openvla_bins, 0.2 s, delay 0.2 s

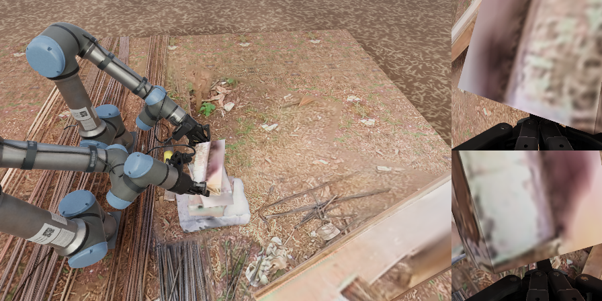R -71 156 990, 62 38 69, 78 -18 -60, 0. L -60 -17 1146, 72 63 31, -70 60 39, 0. Camera 1145, 0 -67 -74

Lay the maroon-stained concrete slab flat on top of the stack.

128 131 132 128 128 128 0 128 131 132 128 128 128 0
